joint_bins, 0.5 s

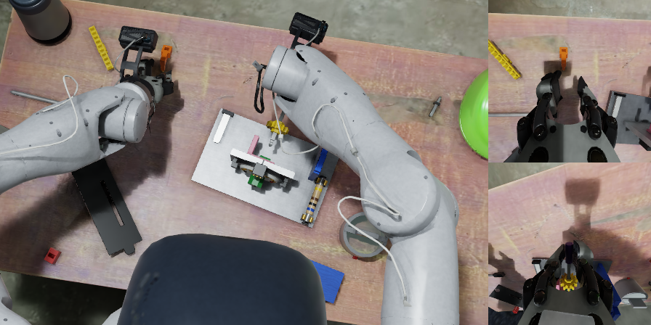R joints -1 -90 -39 -45 61 43 25, 550 -68 89, 26 -4 -96, -22 -98 -2, 14. L joints 20 -50 12 -79 -16 30 -7, 530 215 74, 59 -11 -80, -3 -99 11, 28. Camera 181 -15 1303, 15 2 -99, 15 -99 0

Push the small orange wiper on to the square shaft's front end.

128 128 128 127 128 128 128 0 122 111 135 154 133 124 112 58
